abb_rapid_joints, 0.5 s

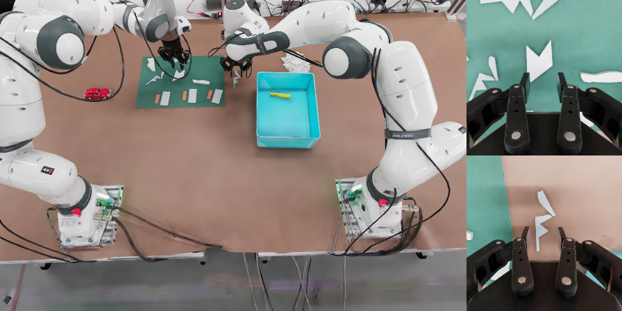R joints 28 55 17 -72 -18 125 50, 576 -46 44, 0 -1 -100, -2 -100 1, 41. L joints -16 39 -12 -96 10 134 -21, 610 218 73, 0 0 -100, -20 -98 -1, 36. Camera -305 -22 1028, 43 0 -90, -3 -100 -2
T_ROB_R: MoveAbsJ [28.3,54.8,16.9,-71.8,-17.8,124.5,50.4], vmax, fine, tool0;
T_ROB_R: g_MoveTo 40.6;
T_ROB_L: MoveAbsJ [-16.3,38.7,-11.6,-95.9,10.2,133.8,-21.1], vmax, fine, tool0;
T_ROB_L: g_MoveTo 36.2;

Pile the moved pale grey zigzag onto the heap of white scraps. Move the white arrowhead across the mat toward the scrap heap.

T_ROB_R: MoveAbsJ [28.4,54.8,17.0,-72.8,-17.8,125.3,50.8], vmax, fine, tool0;
T_ROB_R: g_MoveTo 40.7;
T_ROB_L: MoveAbsJ [-16.1,40.2,-11.4,-94.7,9.8,134.0,-20.3], vmax, fine, tool0;
T_ROB_L: g_MoveTo 62.5;
